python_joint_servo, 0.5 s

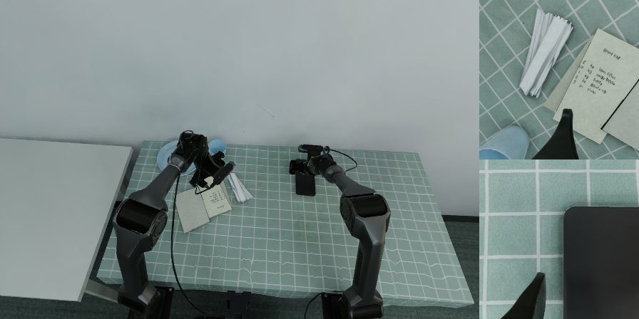R joints 12 125 -85 -12 28 18, 502 -227 35, 48 -3 -88, -6 -100 0, 100. L joints -17 111 -92 -11 71 112, 373 131 147, 3 -21 -98, -77 61 -15, 62. Camera -86 45 964, 56 0 -83, 4 -100 3
right.servo_j([0.202, 2.186, -1.475, -0.214, 0.496, 0.316])
right.gripper.move(0.100)
left.servo_j([-0.303, 1.943, -1.614, -0.198, 1.235, 1.950])
left.gripper.move(0.062)

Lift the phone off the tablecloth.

right.servo_j([0.200, 2.230, -1.445, -0.240, 0.419, 0.343])
left.gripper.move(0.063)
